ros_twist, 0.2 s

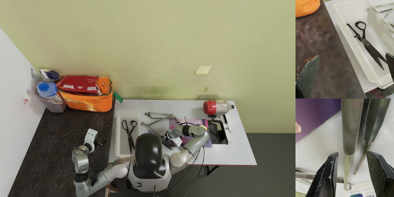R 232 -123 49, 16 24 -96, -80 61 2, 34. L 161 280 255, 73 -33 -60, -37 -93 5, 82. Camera -152 21 1124, 56 -1 -83, 0 -100 1

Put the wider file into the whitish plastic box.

right_twist: {linear: {x: 0.002, y: 0.006, z: -0.017}, angular: {x: 0.00, y: 0.00, z: 0.00}}
right_gripper: {position: 0.034}
left_twist: {linear: {x: 0.000, y: 0.000, z: 0.000}, angular: {x: 0.00, y: 0.00, z: 0.00}}
left_gripper: {position: 0.082}
